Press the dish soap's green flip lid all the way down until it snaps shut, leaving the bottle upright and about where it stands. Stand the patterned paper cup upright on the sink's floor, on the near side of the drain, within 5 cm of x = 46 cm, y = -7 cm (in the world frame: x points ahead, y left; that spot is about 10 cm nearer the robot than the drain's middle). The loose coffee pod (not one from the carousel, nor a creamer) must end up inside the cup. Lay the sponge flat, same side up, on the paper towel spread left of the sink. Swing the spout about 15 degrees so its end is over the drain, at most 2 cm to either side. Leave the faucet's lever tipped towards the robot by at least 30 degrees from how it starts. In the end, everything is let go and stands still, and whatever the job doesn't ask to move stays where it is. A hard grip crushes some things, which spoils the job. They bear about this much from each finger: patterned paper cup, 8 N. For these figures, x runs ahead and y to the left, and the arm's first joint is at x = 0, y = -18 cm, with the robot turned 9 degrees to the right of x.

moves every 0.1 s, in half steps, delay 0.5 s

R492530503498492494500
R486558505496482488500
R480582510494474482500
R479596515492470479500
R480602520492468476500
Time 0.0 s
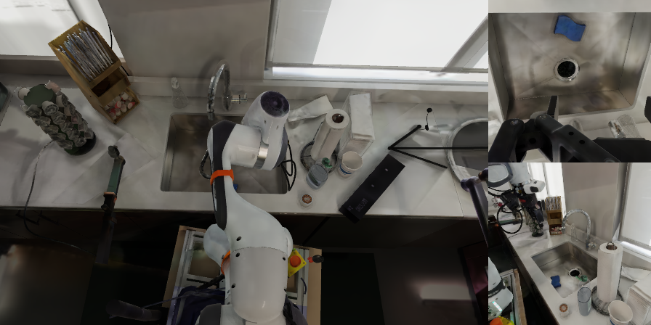C564 R504724370480596520402480499087e510666236

R481602521492468476500
R482602523491466474500
R482602523490466475500
R482600523491466477500
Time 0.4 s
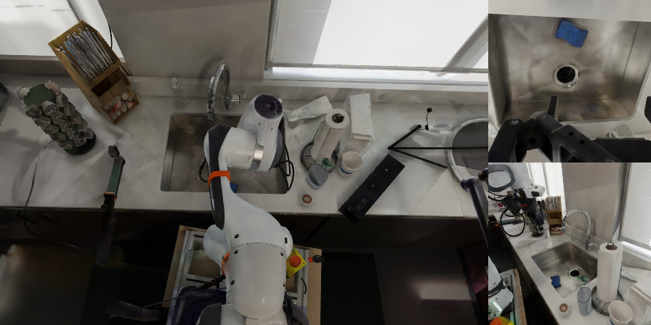C564 R502733369483597516402485491087e511664238

R480600524491466477500
R480602524491466477500
R479602525491466477500
R477604526491466477500
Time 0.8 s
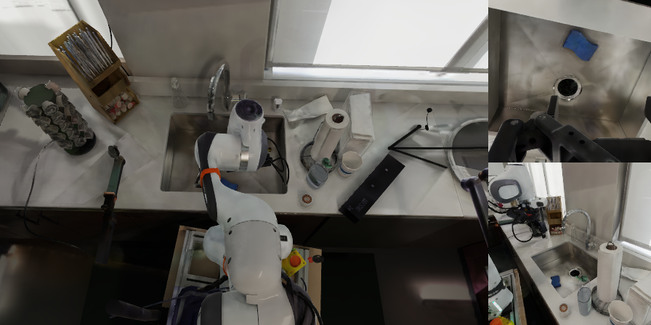C564 R498747370492599510403495477087e512658246

R476604528491464477500
R476606528489464478500
R474606529489466481500
R473606532487470482500
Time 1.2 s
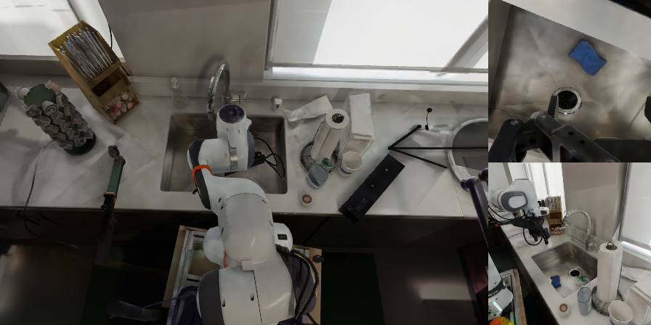C564 R496761372502600506407504463087e511652258

R474604536485472483500
R472604540482476486500
R469606542479480488500
R467608543479482491500
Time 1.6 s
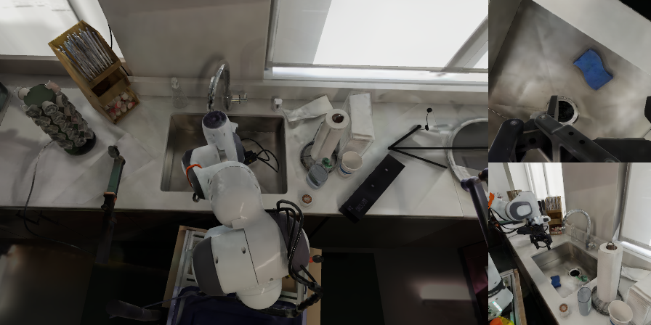C564 R493776373513599503416512447087e508646275

R467610546479482491500
R467614546477482492500
R466614545477482492500
R467614543477484492500
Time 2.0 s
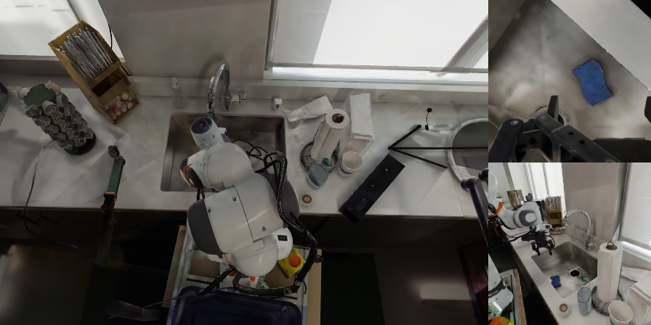C564 R490789375522598498426515434087e505645295

R472612543477484489500
R474610543478484486500
R476610545478482486500
R476610545478482484500
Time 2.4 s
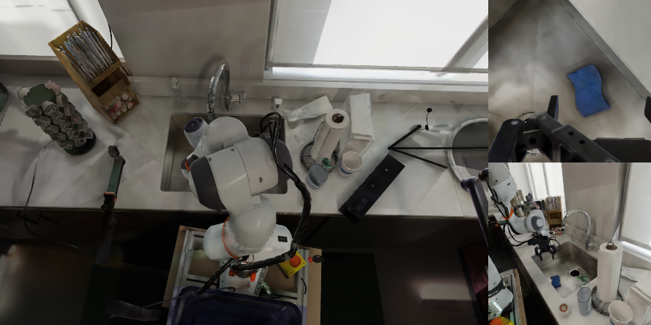C564 R487803378527596491435511425087e504649318

R478608545479482485500
R487582539486486488500
R490574537487486489500
R494562536487486489500
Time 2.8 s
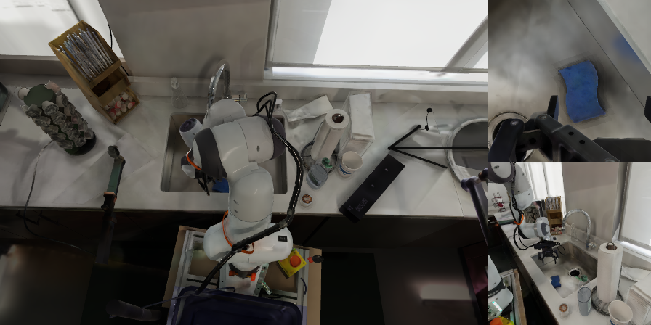C564 R483817382532593483442505418087e502659338

R496554535489486488500
R495550534490486490500
R497544530491488491500
R497538527494488492500
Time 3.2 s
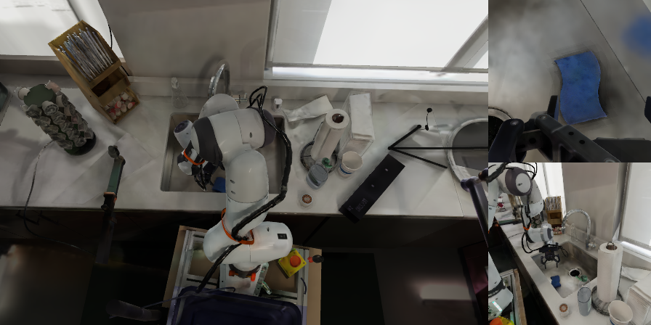C564 R480830385537590477448500415087e499671351

R502532526495490494500
R502526526495490494500
R504520522495492494500
R504520522497492492500
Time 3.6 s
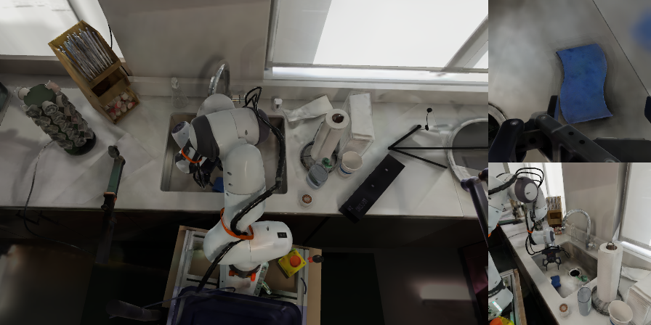C564 R478836387541587474452497412087e496678357

R504520522497492492500
R502516520498492494500
R504512519498494494500
R506508518499494496500
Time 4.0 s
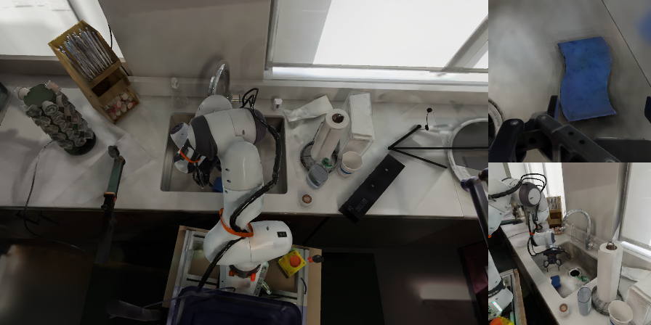C564 R477840388543586473455495411087e495683360

R506504518499496496500
R507504517501496494500
R506502515501496494500
R505504514
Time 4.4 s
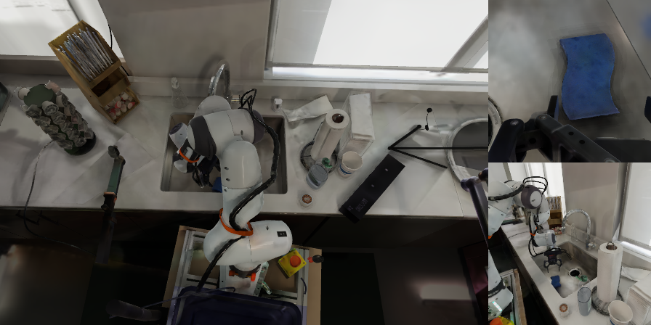C564 R477842388544585473456494411087e494685361

R501504509
R501502504
hold
hold
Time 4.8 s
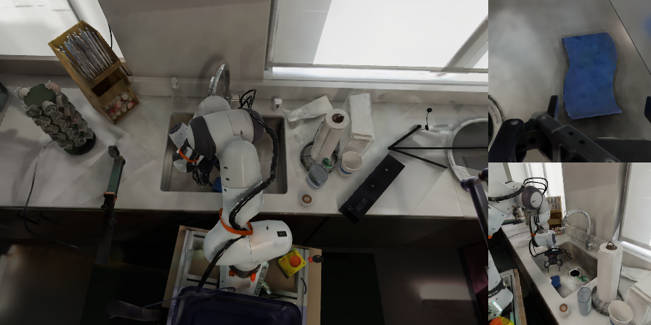C564 R478842390545585473456495410087e493686361

hold
hold
R511520492
R518538487
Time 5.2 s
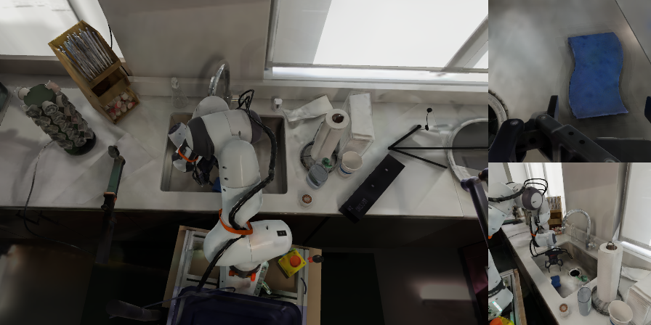C564 R478843391547584474457495410087e492687362

R523552484
R520558483
R512554486504502505500
R504540492504504505500
R499532496505504504500
R496526498505504504500
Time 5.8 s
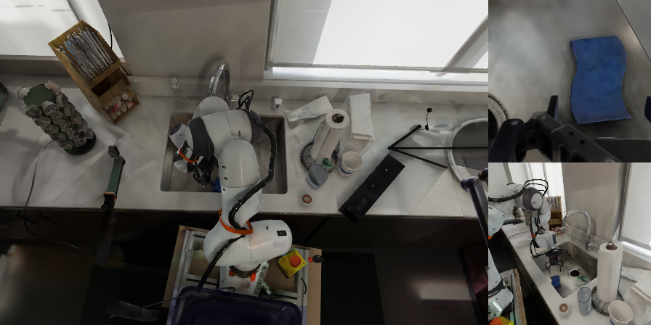C564 R481845390548583473458495409087e492688363

R496524498505504504500
R498524497505504504500
R498526497507504503500
R499526498507506503500
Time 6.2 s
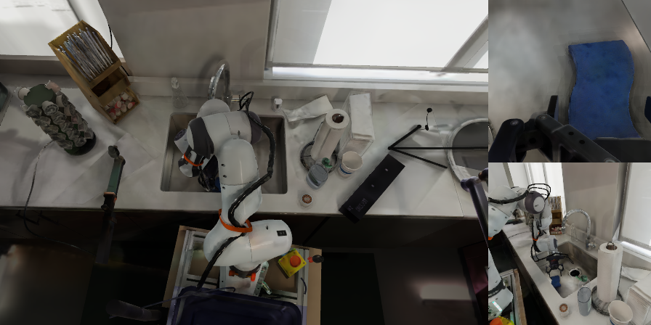C564 R484851387548583472459493409087e492692364

R496522498507506503500
R493516500505506504500
R491512501506504505500
R490508503506504505500
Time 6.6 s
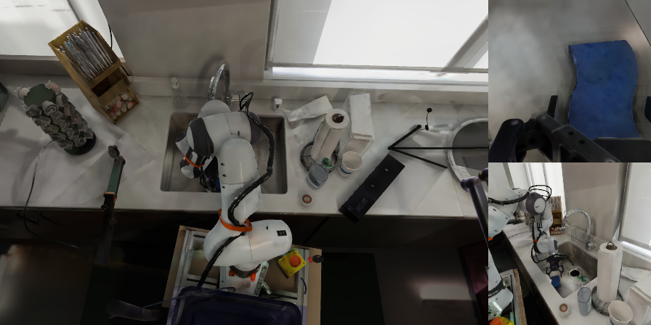C564 R485854387548583472459493409087e492694365

R490508500505504504460
R492508499505504504460
R493506497505504504460
R495504496504502502460
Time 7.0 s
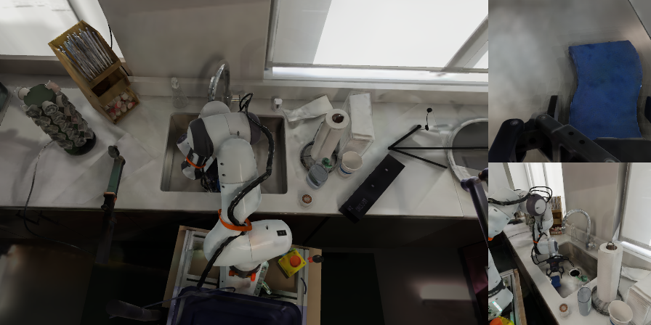C564 R486855386548583472459494409087e492695366

R498504494501502502460
R498502494501502502460
R498502494501500502460
R498500494
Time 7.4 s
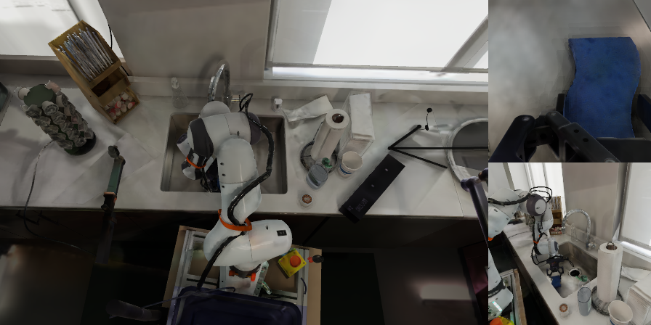C564 R485856387547584473458495410065e492695366

R498500494
R498500494
R498498494
R499498496
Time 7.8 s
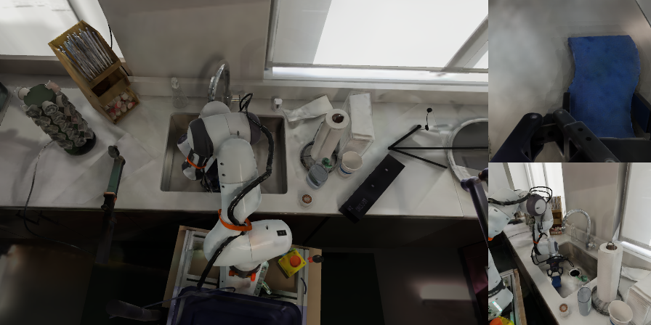C564 R485856387547585474457496410064e492695366

R499498496
R499500496
hold
hold
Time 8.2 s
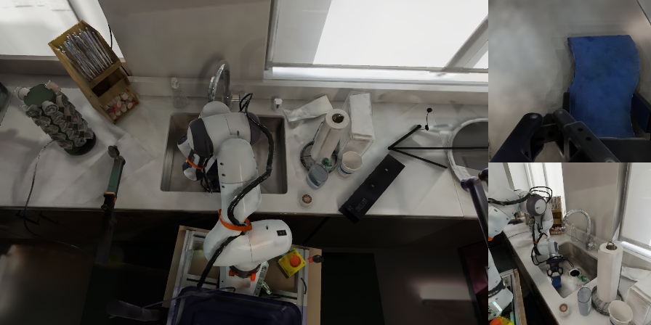C564 R485857387546585474457496410064e492695366

R484454505500516500490
R468408513503530500490
R440376516506542501490
R422354519506544501490
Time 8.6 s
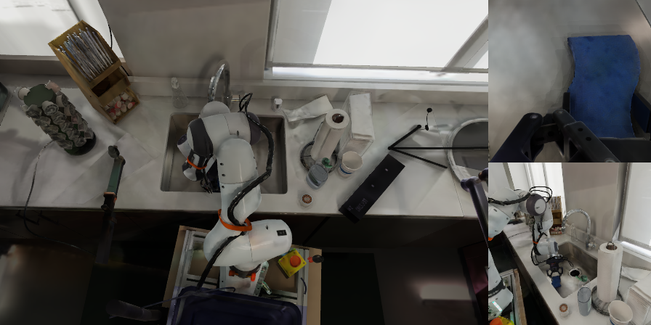C564 R484856387546585474458496409064e492695365

R412348515506546498490
R410354509504546499490
R406364504503546498490
R406372504502544499490
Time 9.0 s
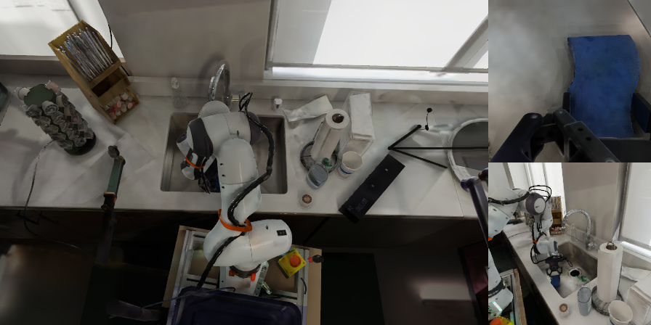C564 R480852387542586471448497414064e492691364

R399380507502544499490
R392384511502546499490
R395398515502542499490
R402412514499538498490
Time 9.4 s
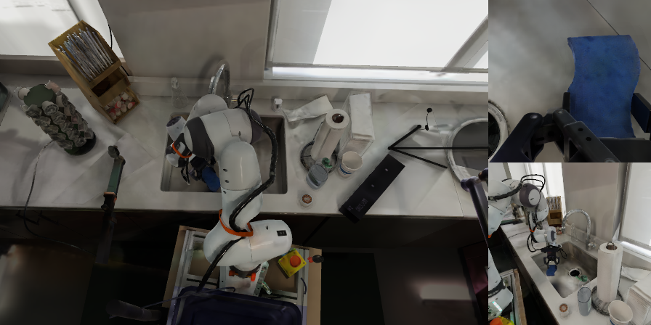C564 R464834390534588467430500428064e492681358

R408422512497534500490
R409432511494536499490
R408438512492536499490
R406440514490536500490
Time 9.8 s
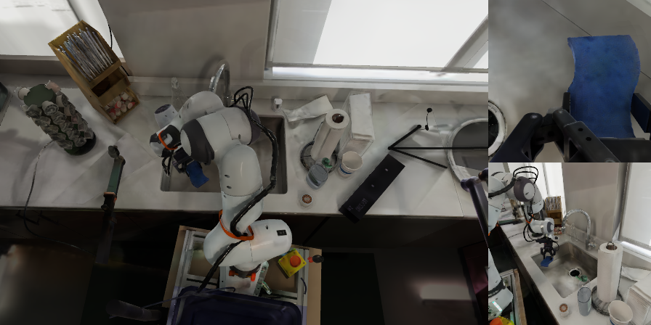C564 R449820390525590464416502446064e490675353

R400448516488536501490
R396456516487536502490
R393462516487536502490
R391468517487536502490
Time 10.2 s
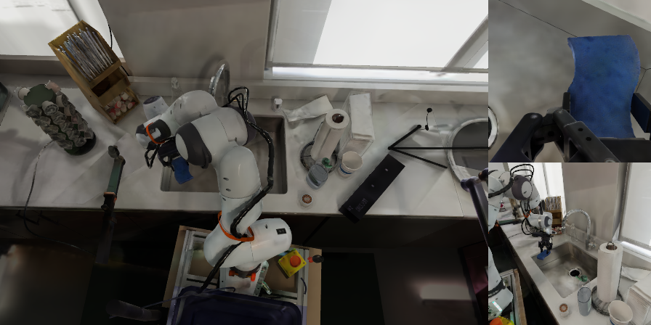C564 R435812391518591462408503462064e487674351

R390470518485536503490
R390470518485534503490
R390470518485534503490
R388468519485534503490
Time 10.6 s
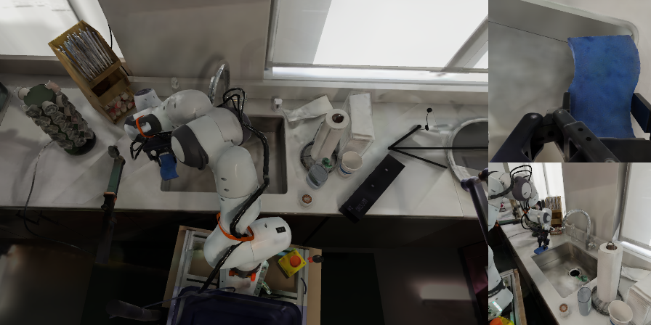C564 R422807393511590459402502480064e484676351

R387468518485534503490
R387466518486534505490
R388466519486534505490
R390466518486534505490
